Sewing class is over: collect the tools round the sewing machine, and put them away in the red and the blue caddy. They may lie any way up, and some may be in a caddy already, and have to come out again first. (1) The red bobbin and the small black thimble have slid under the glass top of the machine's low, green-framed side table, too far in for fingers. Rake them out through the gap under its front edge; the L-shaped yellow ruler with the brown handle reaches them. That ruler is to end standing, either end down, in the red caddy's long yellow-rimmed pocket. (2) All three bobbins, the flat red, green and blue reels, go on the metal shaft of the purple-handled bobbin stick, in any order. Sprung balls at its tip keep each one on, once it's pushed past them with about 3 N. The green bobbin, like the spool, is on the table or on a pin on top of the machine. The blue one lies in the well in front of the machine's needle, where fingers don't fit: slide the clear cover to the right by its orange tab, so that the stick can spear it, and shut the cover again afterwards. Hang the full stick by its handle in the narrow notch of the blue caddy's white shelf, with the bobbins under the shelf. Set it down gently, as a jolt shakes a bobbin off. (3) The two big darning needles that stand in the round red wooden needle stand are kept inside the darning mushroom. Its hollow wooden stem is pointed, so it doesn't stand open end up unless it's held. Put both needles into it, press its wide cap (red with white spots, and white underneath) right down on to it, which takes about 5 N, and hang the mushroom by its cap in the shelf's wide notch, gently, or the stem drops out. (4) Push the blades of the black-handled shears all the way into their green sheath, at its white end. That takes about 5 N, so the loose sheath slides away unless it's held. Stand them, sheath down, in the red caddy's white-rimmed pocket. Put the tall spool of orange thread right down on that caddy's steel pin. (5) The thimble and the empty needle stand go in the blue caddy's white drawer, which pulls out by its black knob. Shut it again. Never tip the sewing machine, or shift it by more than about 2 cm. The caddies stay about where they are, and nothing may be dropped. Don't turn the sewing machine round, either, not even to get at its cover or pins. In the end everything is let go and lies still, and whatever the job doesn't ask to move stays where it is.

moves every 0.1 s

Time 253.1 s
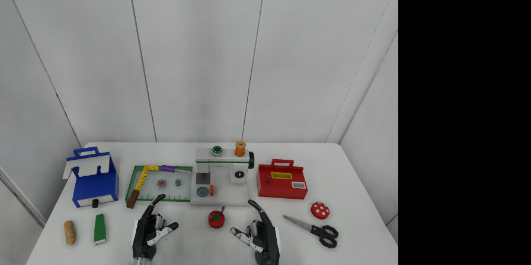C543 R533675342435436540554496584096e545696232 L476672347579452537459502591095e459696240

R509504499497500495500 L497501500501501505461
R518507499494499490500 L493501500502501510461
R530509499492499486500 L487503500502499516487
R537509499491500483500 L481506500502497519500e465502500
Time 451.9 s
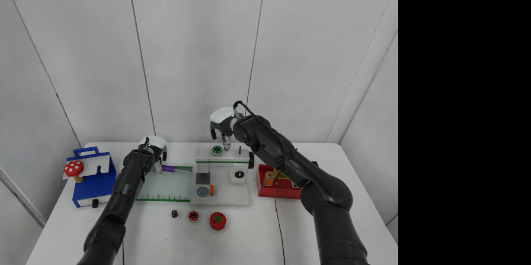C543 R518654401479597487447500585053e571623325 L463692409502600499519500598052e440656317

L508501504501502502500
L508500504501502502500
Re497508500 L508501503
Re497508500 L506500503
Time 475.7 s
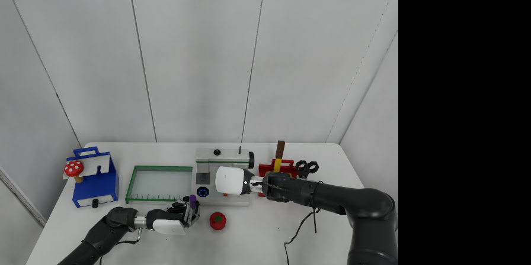C543 R525692380502596526400501504030e592625317 L494683361553501585584501447023e412671295

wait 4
R511501494 L500505500
R522501489 L500510499
R532502487 L500508499
R535501488499500500500 L500505499
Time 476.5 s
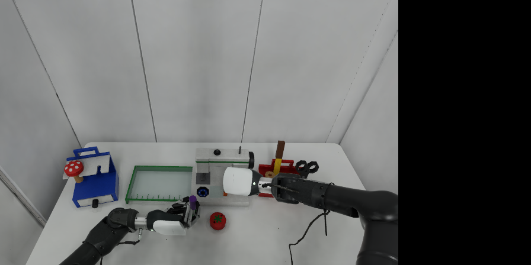C543 R532690378501596527400500504030e598623314 L494684362554499584584501446023e413671295

R534502487 L499498501
R533502488 L498490503498499500490
R520503492 L498482502
R509504495 L499475501
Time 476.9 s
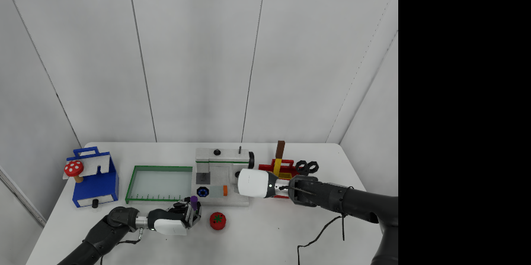C543 R542689376502596527400500506030e604622310 L495682361554504584584500446023e412670295

R502504496 L504469512502497499490
R500504496 L509467522502494499490
R500504497 L509471520502495499490
R500503497 L511479522503494499490
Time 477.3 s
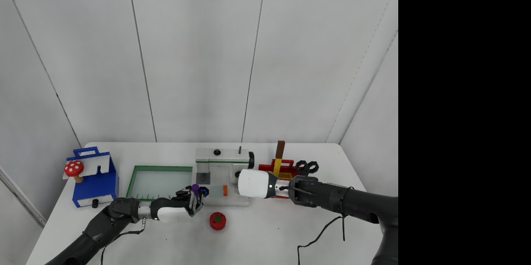C543 R542690375502596527400500505030e604622309 L496674368548503588588501452023e412667298

R501503498e498496502 L511487526502493499490
R500502499e497495503 L513490525501493498490
L511491522501494498490
R498496502 L508492514501496499490
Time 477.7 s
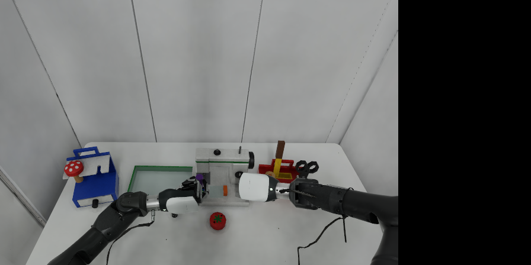C543 R543692374503597525400502504030e604621310 L500673376540503592592501460023e417667302

R499497502 L507495511501497499490
R499498501 L506497511501497498490
L505499511501497498490
L505497509502497498490
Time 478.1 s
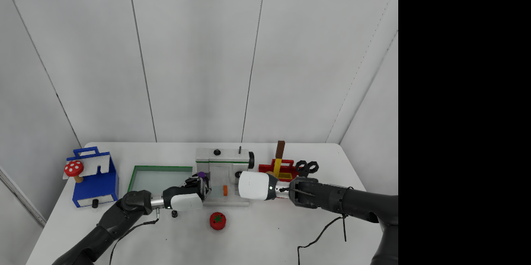C543 R543691374502597526400501505030e604621310 L502674379537503593593502463023e420667303

L504496509502497498490
L504496508
L504497509501498499490
L503496507
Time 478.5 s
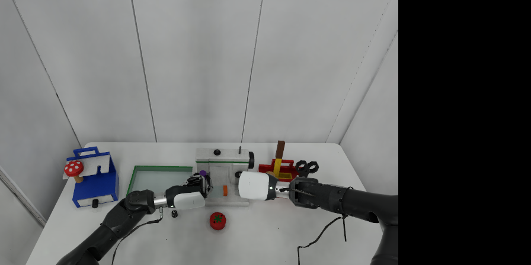C543 R543691374502597525400501505030e604621310 L503675382534502594594502465023e422667304

L502494505e506503500
L501494503e505503499
L501495501
L501497500
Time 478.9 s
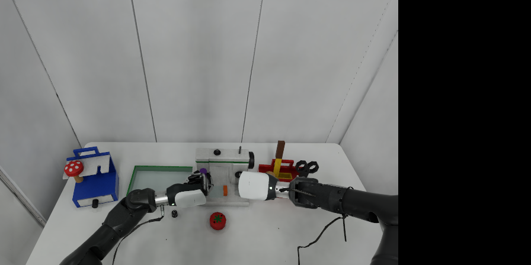C543 R543691374502597525400501505030e604621310 L503674383533501594594502467023e424668304

L500497500
L500497500
L500497501
hold
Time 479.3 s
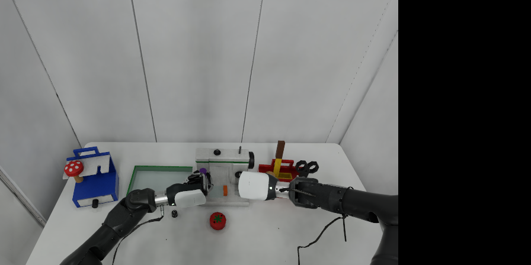C543 R543691374502597525400501505030e604621310 L503674383533501594594501467023e424668304

hold
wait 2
L500505499
L501510498499501500490
L501511499
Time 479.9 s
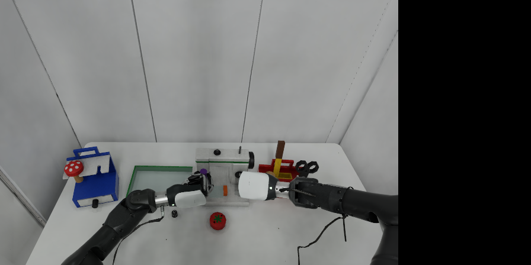C543 R543691374502597525400501505030e604621310 L503675383534501594594501466023e425668304

L500511501
L501510502499500501490
L501510502
L501508501
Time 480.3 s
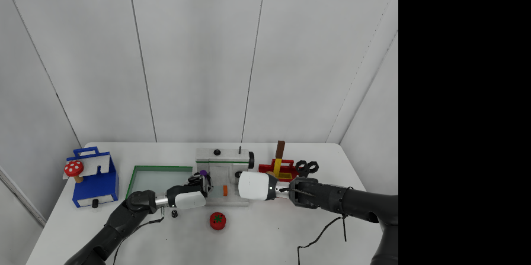C543 R543691374502597525400501505030e604621310 L503678383534502594594500466023e426669304

L501509500
L500510499
L500512499
L500510499
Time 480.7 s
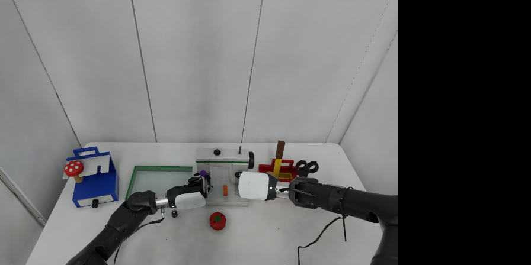C543 R543691374502597525400501505030e604621310 L503679384534501594594500466023e427669304

L500509499
L500507498
L500507498
L500508498
L500507498
L500507499
L500507499
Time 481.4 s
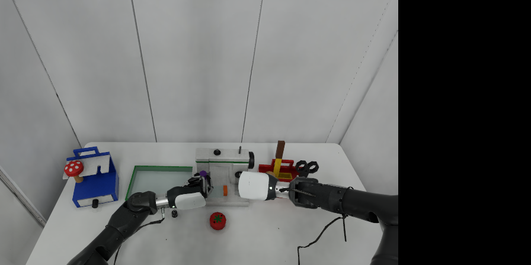C543 R543691374502597525400501505030e604621310 L503680384534501594594501466023e427669304

L500506499
hold
L500496500
L500496501
L500498501
L500498501
L500497500
L500498500
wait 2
L499503501
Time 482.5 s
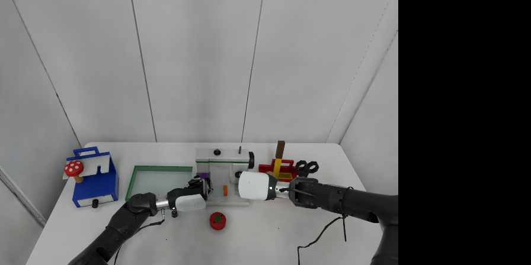C543 R543691374502597525400501505030e604621310 L503682383534502594594501466023e428670304

L499508500
L500508500
L501505500
L499497501
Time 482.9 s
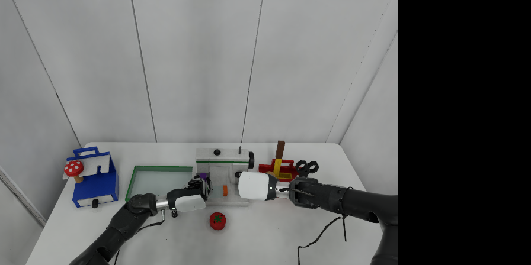C543 R543691374502597525400501505030e604621310 L503682384534501594594501466023e428670304

L498489503498499500490
L498482502
L499474501
L500470500
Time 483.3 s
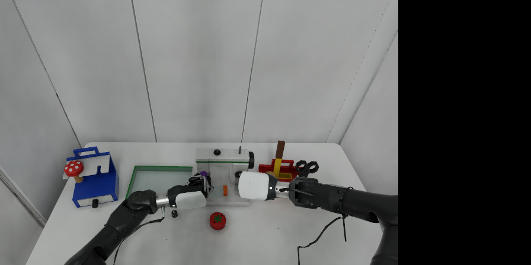C543 R543691374502597525400501505030e604621310 L503678384534505594594501466023e425669304

L500468500
L485473499502498499490
L470479500502494500490
L473489501501495500490
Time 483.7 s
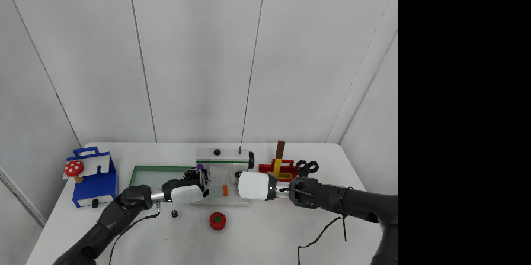C543 R543691374502597525400501505030e604621310 L499669383531503595595501469023e420667304

L470497500500495500490
L464497499500494500490
L467495498501494499490
L462496500501493500490
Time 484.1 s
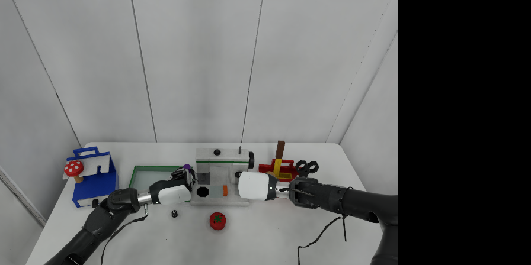C543 R543691374502597525400501505030e604621310 L488668382525503597597501475023e412666299

L461496499500493500490
L465496499500494500490
L463496499501493500490
L461495499501493500490
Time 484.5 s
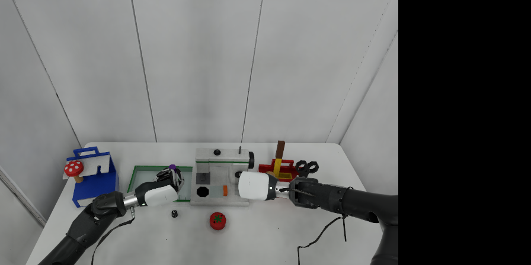C543 R543691374502597525400501505030e604621310 L475667382517503598598501483023e405666294

L465494499501494500490
L463495499501493500490
L461494498501493499490
L465494498502494499490
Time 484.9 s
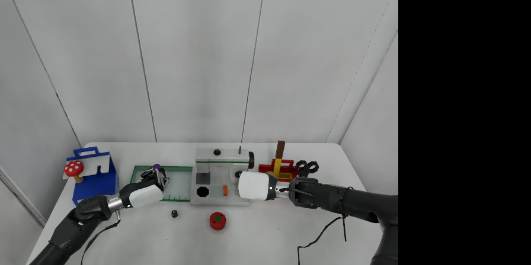C543 R543691374502597525400501505030e604621310 L462666381509502600600500491023e398665288

L464495499501493500490
L462495498501493500490
L465494498501494500490
L464495498501493500490
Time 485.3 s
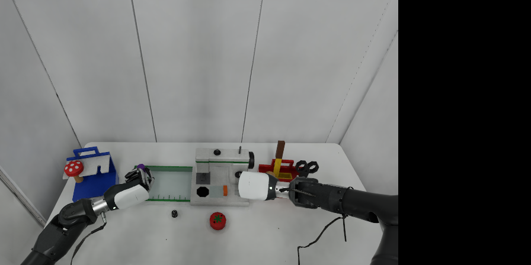C543 R543691374502597525400501505030e604621310 L450665380501502600600500499023e393663282

L462495498501493500490
L465495498501494500490
L464496498500494501490
L461496498500493501490
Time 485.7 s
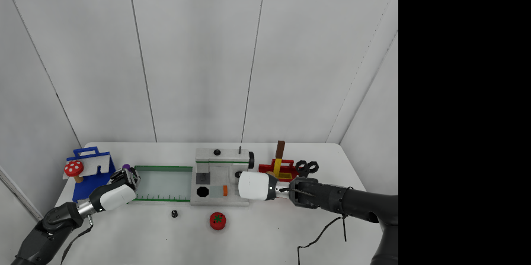C543 R543691374502597525400501505030e604621310 L438664379494502600600500506023e388661278

L465496498501494500490
L466496498501494500490
L468497498500494500490
L470496498501495500490e496501489
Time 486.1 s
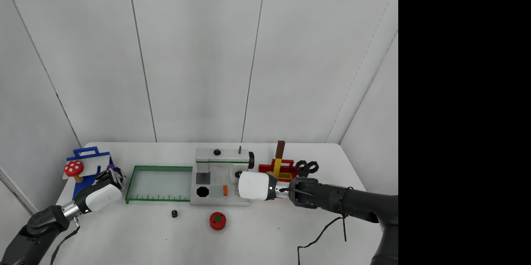C543 R543691374502597525400501505030e604621310 L426663379487502599599500513023e385659273

L476496499501496501490e499503492
L481497499500496500490
L485499499
L487498499501498500490
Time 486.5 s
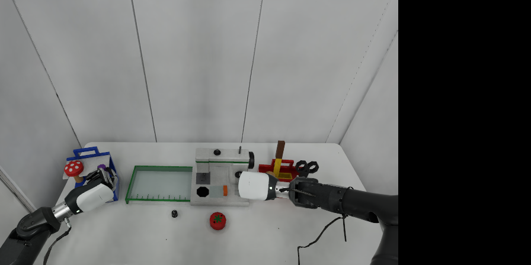C543 R543691374502597525400501505031e604621310 L420662378483502599599500517023e385660271

L488497500
L489496500501498500490
L489496500
L489495500501498500490e501504497
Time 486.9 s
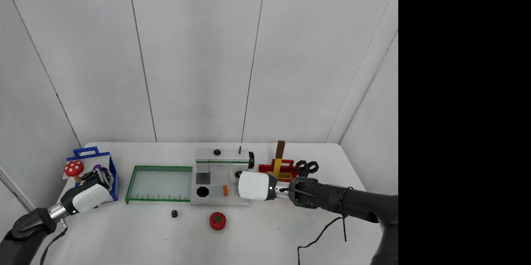C543 R543691374502597525400501505031e604621310 L416662378481502598598501519023e384659270

L489495500e502505497
L494497500
hold
hold
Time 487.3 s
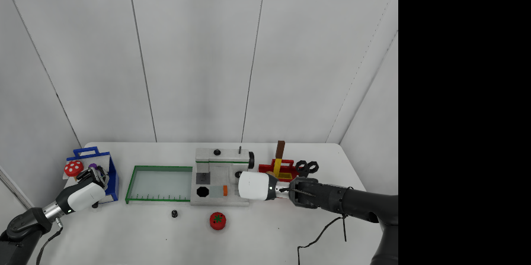C543 R543691374502597525400501505031e604621310 L413661378480501598598501520023e384660270

hold
hold
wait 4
L500501505498500499490
L500502511495500498490
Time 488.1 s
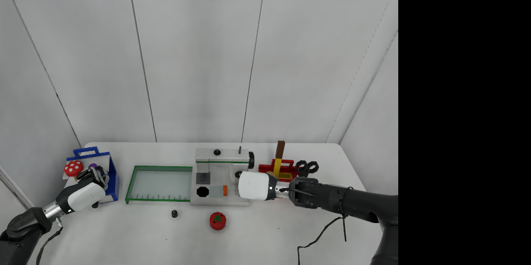C543 R543691374502597525400501505031e604621310 L413662379480503598598501520023e385660271

L500501516496501498490
L501499517
L500497518
L500496518
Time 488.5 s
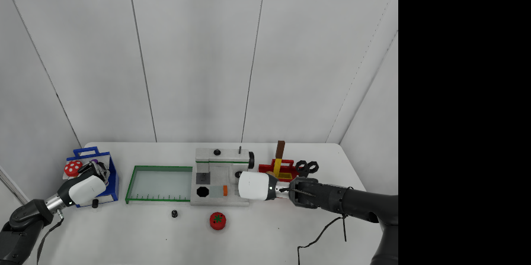C543 R543691374502597525400501505031e604621310 L412662385480506598598500520023e386659276

L501496512
L501497510
L501499510
L501499511
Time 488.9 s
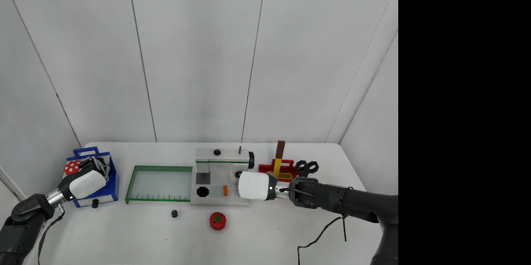C543 R543691374502597525400501505031e604621310 L411661388480506598598499520023e388658280

L501499508
L502501504
L502504501
L502507500
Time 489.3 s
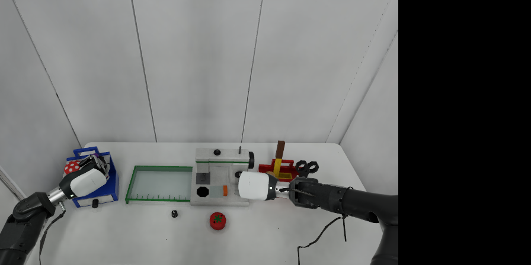C543 R543691374502597525400501505031e604621310 L411662390480505598598499520023e389658282

L502508500
L502506500
L502504499
L502503499
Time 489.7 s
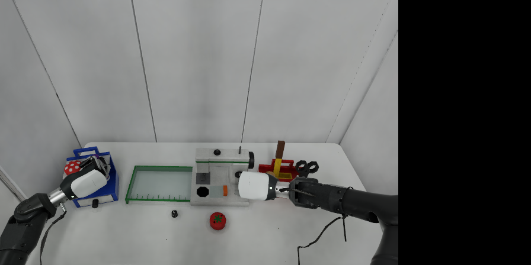C543 R543691374502597525400501505031e604621310 L411663390480505598598499520023e389659282

L501503500
L501502500
L502502500
L502503499
L502503499
L501502500
hold
R490492503 L501501500500500500527
R480484507 L501502500500500500527
R468487511501500500500 L500502500500500500515
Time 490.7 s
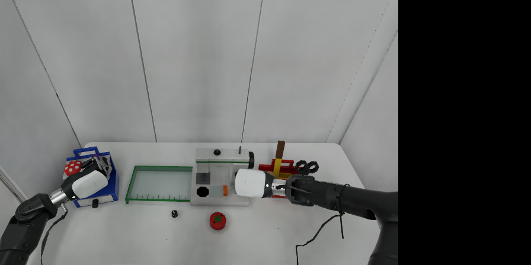C543 R538689376502597525400501505031e601620312 L412664390481505598598499520035e389659282

R463492514 L499498500500499500506
R470498510 L498497500
R477508509 L498497490
R480516508 L498498481
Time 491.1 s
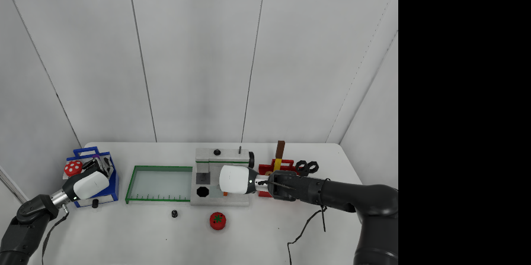C543 R527689379502596527400501503031e594621316 L413664388481505598598499519036e389660280

R489513506 L499504473498499500500
R495508500 L497509471496499500500
R501503500 L494521473493500500500
R503501502 L490530476491500500500
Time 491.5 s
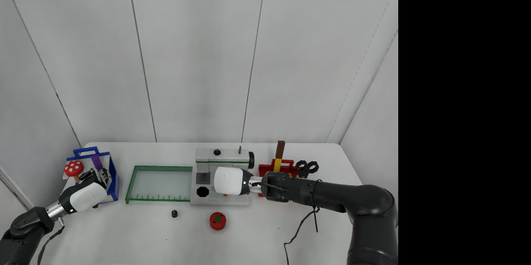C543 R523691379501597526400500503031e591623318 L413668379481511598598499519036e385661271

R503501501 L489534478490500500500
R503502501 L490536480490500499505
R502501501 L491536482492500499505
L491536484492500499500
